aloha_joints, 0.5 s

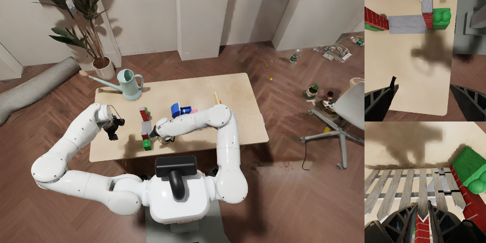R joints 11 -84 -34 -95 -39 -12 40, 436 125 127, 42 28 -87, -56 83 0, 14. L joints -58 -24 67 -106 -27 28 -66, 387 345 230, 9 -1 -100, -99 -10 -9, 75. Camera -138 -21 1304, 46 -1 -89, -6 -100 -2
[-1.009, -0.413, 1.162, -1.842, -0.473, 0.480, -1.146, 0.92, 0.186, -1.468, -0.587, -1.651, -0.684, -0.212, 0.693, 0.17]

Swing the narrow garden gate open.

[-1.009, -0.413, 1.162, -1.842, -0.473, 0.480, -1.146, 0.92, 0.109, -1.527, -0.488, -1.687, -0.501, 0.072, 1.031, 0.00]
